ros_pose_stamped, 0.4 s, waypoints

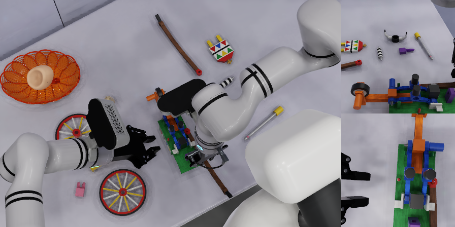R 223 5 69, 0 -1 -100, -5 -100 1, 18. L 302 89 101, -10 -69 -71, -99 13 1, 19. Camera 14 224 1205, 28 -17 -94, -53 -85 0
right_pose: {position: {x: 0.2231, y: 0.0052, z: 0.0694}, orientation: {x: 1.000, y: -0.026, z: 0.002, w: 0.003}}
right_gripper: {position: 0.0176}
left_pose: {position: {x: 0.3023, y: 0.0892, z: 0.1011}, orientation: {x: 0.610, y: -0.696, z: 0.246, w: 0.288}}
left_gripper: {position: 0.0190}

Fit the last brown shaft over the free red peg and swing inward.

right_pose: {position: {x: 0.2575, y: -0.0145, z: 0.1201}, orientation: {x: 0.998, y: -0.017, z: 0.054, w: 0.001}}
right_gripper: {position: 0.0183}
left_pose: {position: {x: 0.2968, y: 0.0992, z: 0.0980}, orientation: {x: 0.612, y: -0.693, z: 0.248, w: 0.291}}
left_gripper: {position: 0.0187}
